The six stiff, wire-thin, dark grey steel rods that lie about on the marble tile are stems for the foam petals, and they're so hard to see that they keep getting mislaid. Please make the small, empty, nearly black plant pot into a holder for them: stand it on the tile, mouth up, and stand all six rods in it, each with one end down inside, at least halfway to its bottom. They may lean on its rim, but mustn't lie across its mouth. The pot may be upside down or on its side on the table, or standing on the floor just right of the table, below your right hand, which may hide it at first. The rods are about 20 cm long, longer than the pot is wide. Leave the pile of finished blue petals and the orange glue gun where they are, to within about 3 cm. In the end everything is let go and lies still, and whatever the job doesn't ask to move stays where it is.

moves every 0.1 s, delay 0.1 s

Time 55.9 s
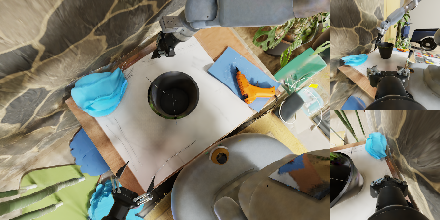C581 R485741337453587483472504596000e592628329 L478725243544538581588498453093e454617137

R500484490
R498495494
R499502498
R499503499
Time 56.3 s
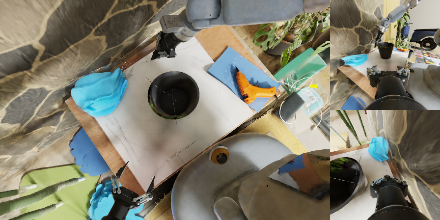C581 R485738335453586482471504596000e595625330 L478725243544538581588498453093e454617137

R500500500
R500500500
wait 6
R497485498500503504500
R494470497499505508500
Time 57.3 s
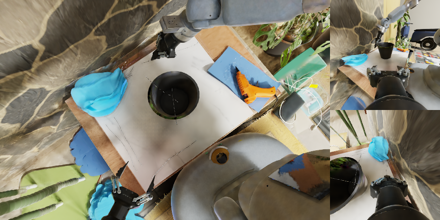C581 R485737335451585483473503596000e598625331 L478725243544538581588498453093e454617137

R490450490498507513500
R486437484499509516500
R486433475498509517500
R486432469497509518500e543511495
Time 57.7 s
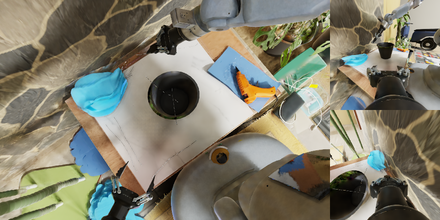C581 R481714332432573491487500599000e613624331 L478725243544538581588498453093e454617137

R490435465497510519500e542519491
R492439462497511519500
R495446458497511521500
R498452457497512522500
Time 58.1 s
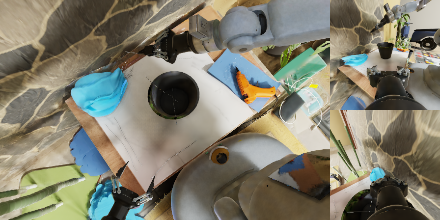C581 R477689320413550504505501600000e626631327 L478725243544538581588498453093e454617137

R508480460497513522500
R512497462497513523500e515551471
R521533471496512518500e513556464
R522550480496510517500
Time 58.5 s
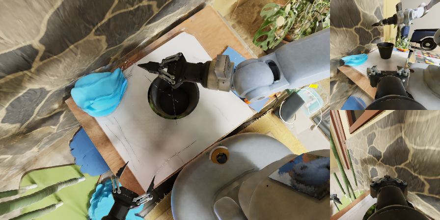C581 R481686306404518521523509597000e632646319 L478725243544538581588498453093e454617137

R517560492498506507500
R509561494
R503540500
R503533500e499516485
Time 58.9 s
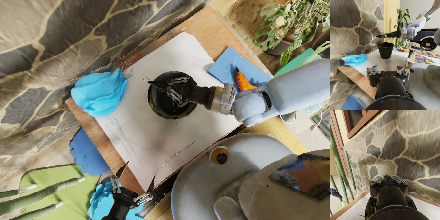C581 R485709303404513525527513596000e632659309 L478725243544538581588498453093e454617137

R502517501e502511489
R501506502
R500498502
R500499500
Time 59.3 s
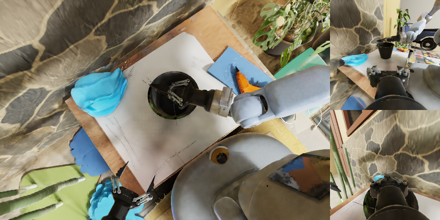C581 R486712304404513525527513595000e632662307 L478725243544538581588498453093e454617137

hold
R500499500500500500522 L508501504497503503483
R500498501500501500522 L516502507494507506483
R523497503498505496517 L530501514491510509460
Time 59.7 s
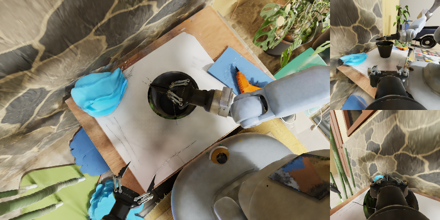C581 R486712304404513526528512595017e635660307 L481727243546545576586499449079e454617138

R546497504496510491505 L538504518489512511465
R558493502495511489500 L545504522489514510460
R557487498494510490500e547481490 L545509523488514511470
R558486499494511490500e546479487 L545511524489513511481
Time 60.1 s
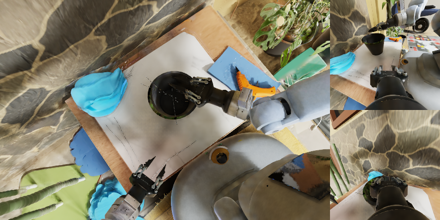C581 R508710307413529540544511589021e648654306 L497733249549568555574501433029e454624140

R558485500494511491500 L543513525489513511492
R558484501495511491500 L537515522489513510500e516564523
R559485503495511490500 L531515521490512510500
R554487500495510490500 L521515515491510509500
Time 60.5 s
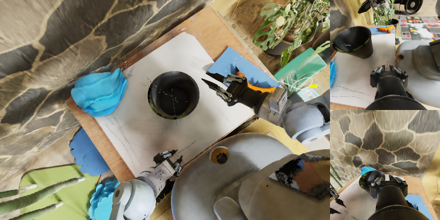C581 R536704309429547552562508578021e665641301 L513743256543586529559498419022e460647148

R550489501495510491500e527475489 L517512511493509506500
R542495500497506495500e526473488 L508513507495506505500
R536500501 L506512505497504503500
R525508501 L503507502
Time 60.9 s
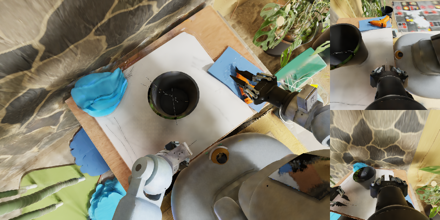C581 R551702310435552556568507573021e674632298 L516747258539590520552496415022e461655157

R517513499 L502503501
R509509500 Le505504498
R505505500 Le505504498
hold
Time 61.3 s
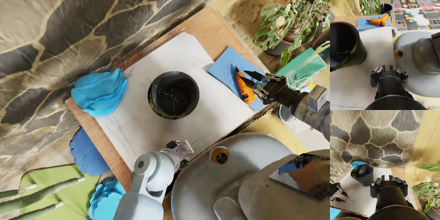C581 R555705310435552556568507573021e677627297 L517748258539590520552496415022e462657158

hold
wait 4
L499502501
L499506501
L499506501
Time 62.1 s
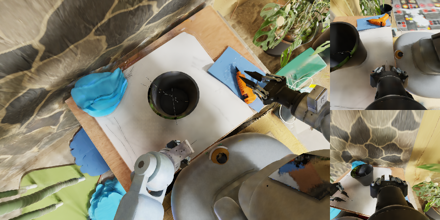C581 R556705310436553556568507573021e677627297 L516749259539590520552496415022e462658158

L500505500
L501504500
L501504499
L500504499
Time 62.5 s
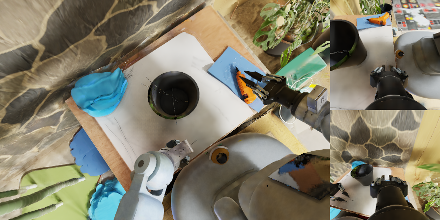C581 R556705310436553556568507573021e677627297 L517750259539590520552496415022e463658158

L500505498
L499506498499500500478
L499506497499500500478
L500506495499500500488
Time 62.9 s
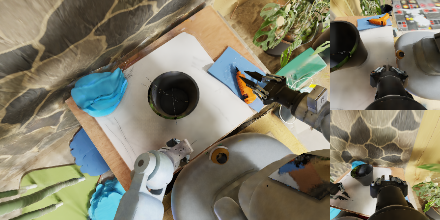C581 R556705310436553556568507573021e677627297 L516751260540589521552497414001e463659158

L500505495
L500498494e504502495
L500490494e503500494
L499477501
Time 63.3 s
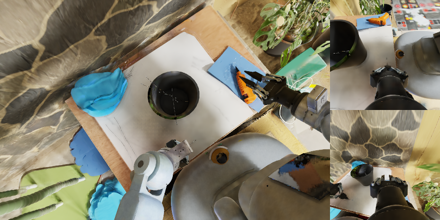C581 R556705310436553556568507573021e677627297 L517749259540590520552496414001e463659158

L495470507
L493470511
L493473511
L495484507e500501502
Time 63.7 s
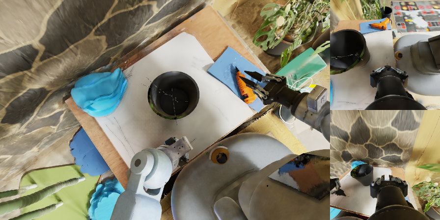C581 R556705310436553556568507573021e677627297 L515738261540590519552496414001e462657158

L497496503e503503500
L501502500
L500503500
L500500500
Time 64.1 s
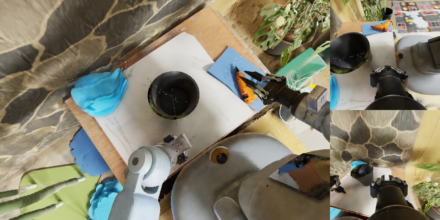C581 R556705310436553556568507573021e677627297 L514738262540590520552496414001e462657158

L500500500
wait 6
L502485505501500498499
L504470511503501496500
L502452521505501495500
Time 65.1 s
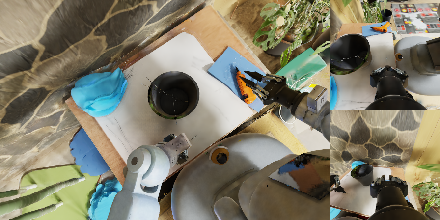C581 R556705310436553556568507573021e677627297 L516732264543588521551496414001e461657159

L504443525506501494500
L504438530508502493500e497503512
L505438531508502492500e498506516
L506439536509501491500
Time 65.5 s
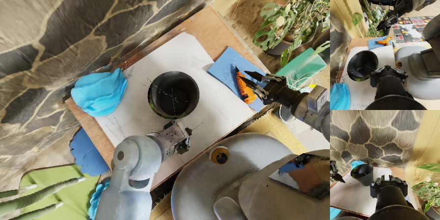C581 R556705310436553556568507573021e677627297 L518708274554580526548497412001e459658165

L506441538509502490500
L506445542510502489500
L504449546511502487500e496506531
L503462548513503484500e500508527
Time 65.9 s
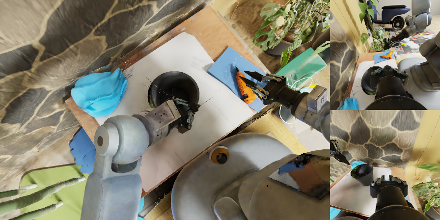C581 R556705310436553556568507573021e677627297 L523684290568565534544501410001e460662175

L500477551514503483500
L496507542514502480500
L490529534514502479500
L486554517508502483500e519517506
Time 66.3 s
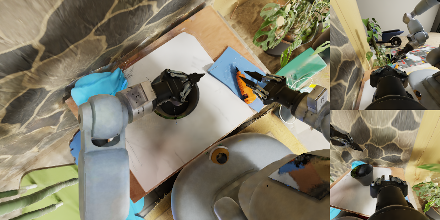C581 R556705310436553556568507573021e677627297 L522682306585534541539511409001e465669184

L485562508506501487500e513511508
L489560502502500493500
L495553501499499497500
L498537501
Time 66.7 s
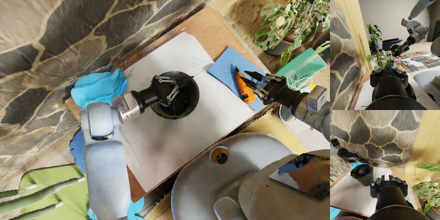C581 R556705310436553556568507573021e677627297 L517704309588521542540513409001e470673187

L498529499e498499506
L499516499e495497503
L498507499
hold
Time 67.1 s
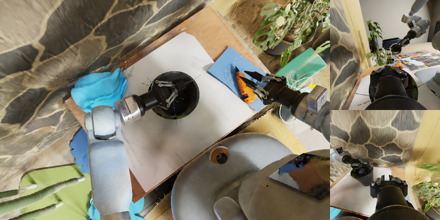C581 R556705310436553556568507573021e677627297 L517711308588521542540512409001e471674188

hold
hold
hold
hold
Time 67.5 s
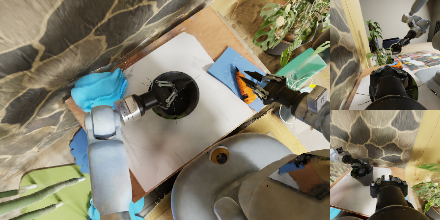C581 R556705310436553556568507573021e677627297 L517711308588521542540512409001e471674188

L499499500499499500522
L498498499499499500522
L484493492494489501517
L469489487488479502505
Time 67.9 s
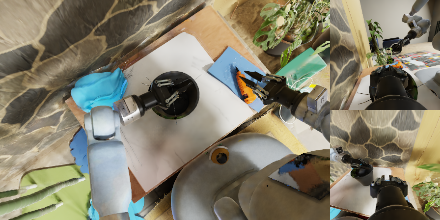C581 R556705310436553556568507573021e677627297 L514710309585523547547508412021e470672182

L463490479487477502500
L465491479488478502500
L462499477487477502500
L461502478488477502500
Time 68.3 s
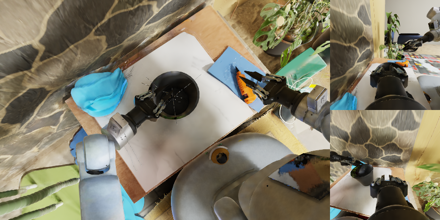C581 R556705310436553556568507573021e677627297 L496709301563538568575494434021e468665162

L462508477487477502500
L462511478487477502500
L463515479487477502500
L463518479487476502500
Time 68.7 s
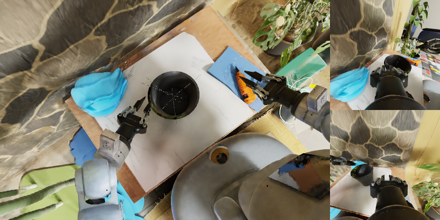C581 R556705310436553556568507573021e677627297 L478714293535554577593487466021e472659148

L465521481487476502500
L468524482488477501500e514506493
L470527485488477501500e513510500
L472532484486477502500
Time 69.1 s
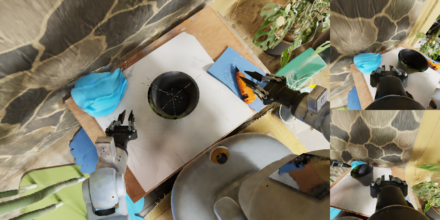C581 R556705310436553556568507573021e677627297 L460727285502571571599488510021e477661145

L480532489488477501500
L482534491488478502500
L489533492488482501500e489508523
L494529496490485501500e496513524
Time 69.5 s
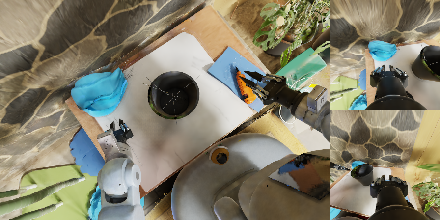C581 R556705310436553556568507573021e677627297 L453739280482581556592493539021e476664150

L496524500495492501500
L500524501498497500500
L497515498
L500505499e493497502
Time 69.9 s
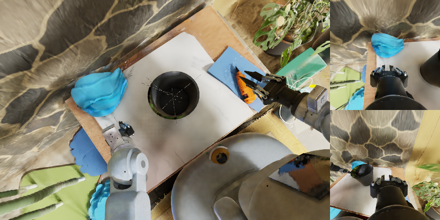C581 R556705310436553556568507573021e677627297 L452748280477583550588496547021e475667156

Le492495501
hold
hold
hold
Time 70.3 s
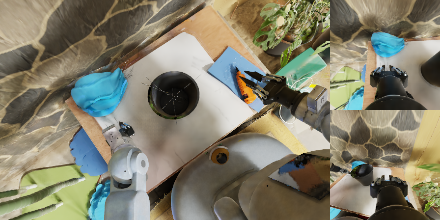C581 R556705310436553556568507573021e677627297 L452748280477583551588496547021e474666156

hold
L502501501500501500500
L503505501501503500500
L502506501e488492502
L498506498e490494503
L499504500
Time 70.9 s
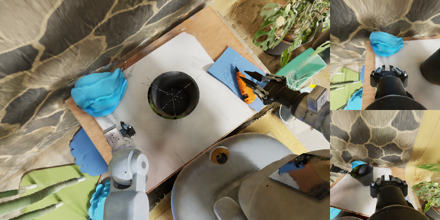C581 R556705310436553556568507573021e677627297 L452750281478583552589495545021e472665156

L500505499
L501506500500500500478
L501508499499500500478
L503508498499500499488e486492505
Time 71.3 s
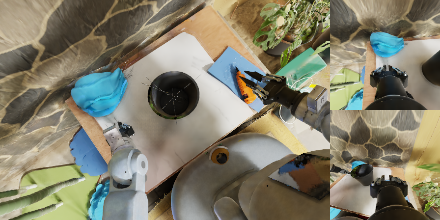C581 R556705310436553556568507573021e677627297 L451750281477582552589496545001e470664157

L504506497e482488505
L504501495e479484504
L500492495
L505481500
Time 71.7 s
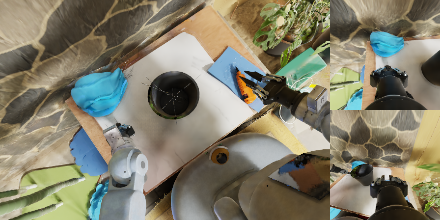C581 R556705310436553556568507573021e677627297 L452750280478583551589496545001e465660158

L508472505e486487503
L509471506e483485505
L508472507
L507484505
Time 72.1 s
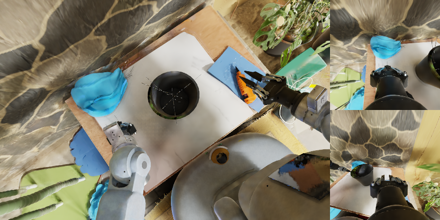C581 R556705310436553556568507573021e677627297 L455739282478583551589496545001e461657158

L503495503
L499503500
L499504500e496497502
L500500500
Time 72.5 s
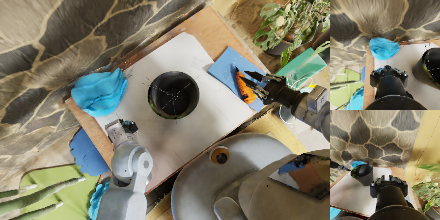C581 R556705310436553556568507573021e677627297 L456738283478583552589496545001e461657159

L500500500
hold
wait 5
L501484503502500501500
L503468505504500502500
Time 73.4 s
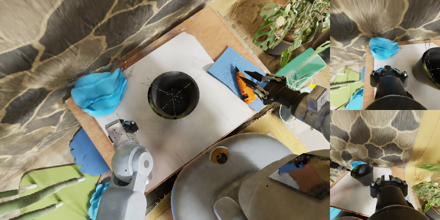C581 R556705310436553556568507573021e677627297 L456737283478582552589496545001e459655159

L506448511507500504500
L508439514509500505500e487483499
L513434519511500505500e486485503
L514434520510501506500
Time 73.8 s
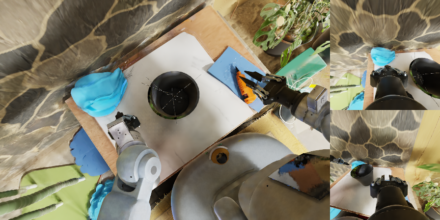C581 R556705310436553556568507573021e677627297 L458713288471574561589497546001e457652159

L520436524511501506500
L521437528513501507500
L526442533514501507500e503518526
L529447535515501508500e506523534
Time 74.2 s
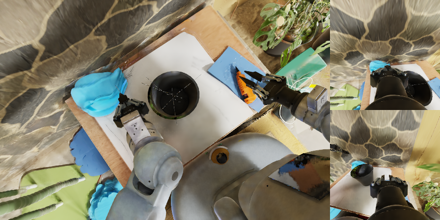C581 R556705310436553556568507573021e677627297 L465688298463559572589499546001e458657166

L536461539518501510500
L542475540519501510500
L545509531518501510500
L542530523519500511500
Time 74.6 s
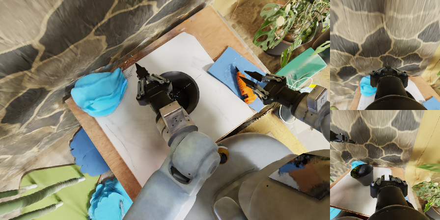C581 R556705310436553556568507573021e677627297 L482675314455522586589500546001e468670177

L537560508513501509500e537526497
L528568500510501508500e536522492
L514567495503499504500
L507559497
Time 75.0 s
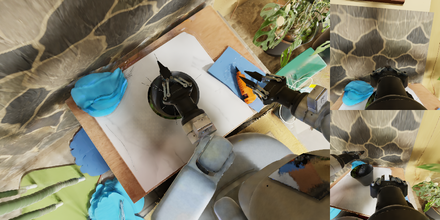C581 R556705310436553556568507573021e677627297 L492696315454506589589501546000e478677178

L501539499
L501531498
L501517499
L501507499e505502497
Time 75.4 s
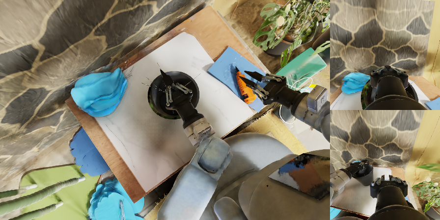C581 R556705310436553556568507573021e677627297 L493708315454507588589502546000e482679179

Le504501496
hold
hold
hold
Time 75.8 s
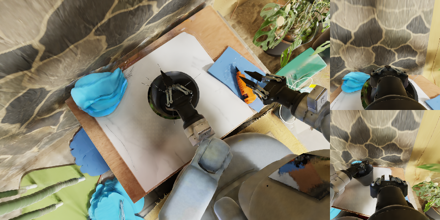C581 R556705310436553556568507573021e677627297 L493708315454507588589502546000e483680178

hold
L500500500500500500522
L500499500500500500522
L484493486493498495516
L468488471487496490505
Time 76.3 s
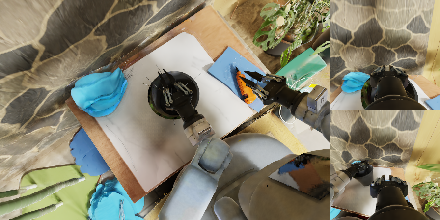C581 R556705310436553556568507573021e677627297 L491709313453514587588502547020e480677175

L458486463487495489500
L459494461487495488500
L457505461487495488500e483474465
L457511462487495489500e487474467
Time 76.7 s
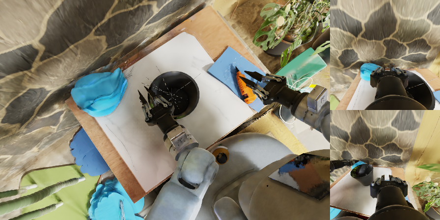C581 R556705310436553556568507573021e677627297 L473709298452540578585497553021e470667163

L458522462486494490500
L459527465486495490500
L462534468486495490500
L462538470486495491500
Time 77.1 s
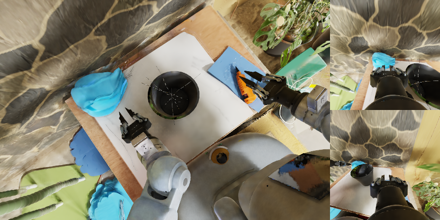C581 R556705310436553556568507573021e677627297 L457721283456563564580495560021e465658155

L469543474486495490500
L471543478487495491500e502504503
L478539486490496493500e506511507
L485537489491496494500
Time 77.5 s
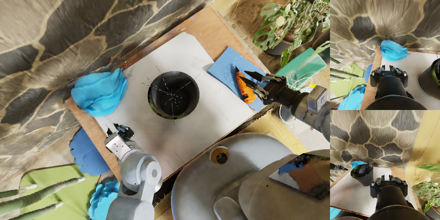C581 R556705310436553556568507573021e677627297 L448739275463579548576496565021e463657155

L491529494494497496500
L493521498
L499513498
L499505498
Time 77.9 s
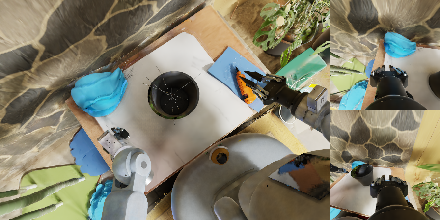C581 R556705310436553556568507573021e677627297 L445748273465583543574496567021e465660158

hold
hold
L500503502
L501507503500498500500
L502507503
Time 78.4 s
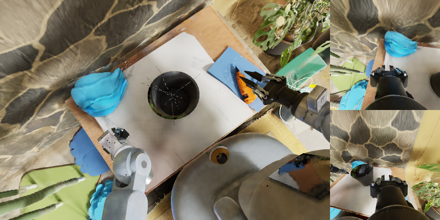C581 R556705310436553556568507573021e677627297 L445749274464583543573496568021e465661158

L500506500
L499505499
L500505498
L501506497499500500478
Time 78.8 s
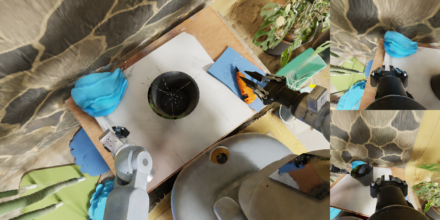C581 R556705310436553556568507573021e677627297 L445750275464582543573496569021e466662159

L501507497499500500478
L503507497499500499488
L504505497
L504498497
